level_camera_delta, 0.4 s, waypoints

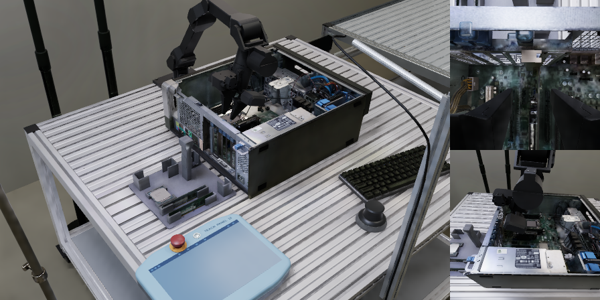R 11 724 1135, -29 93 -25, -61 2 79, 33. Camera 873, 0 60 80, 100 0 0

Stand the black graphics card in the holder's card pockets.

R499509500501500504501
